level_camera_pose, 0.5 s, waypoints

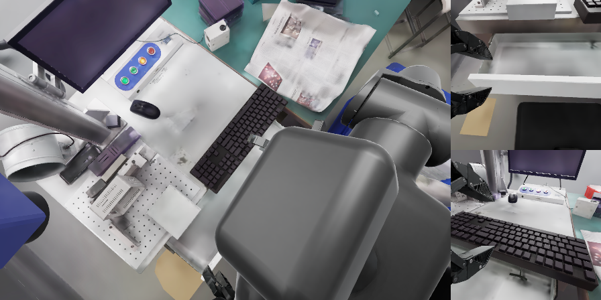R 100 750 149, -73 54 43, 53 84 -14, 86. L -46 850 -296, -44 83 35, 65 56 -52, 56. Camera 839, 0 99 16, 100 0 0
R525688287427554543553584486086 L489712176456583535565556448056

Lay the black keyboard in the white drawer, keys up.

R526700286429543555535590474086 L483706190446571545556571456068
